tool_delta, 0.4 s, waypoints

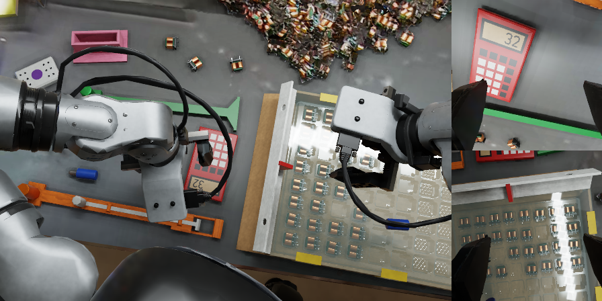R 151 582 146, -47 87 13, 28 1 96, 79. L -71 657 138, 9 100 -1, -99 9 -9, 79. Camera 724, 0 97 23, 100 0 0

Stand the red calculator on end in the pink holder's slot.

R500500500500500500501 L530462499493484540501
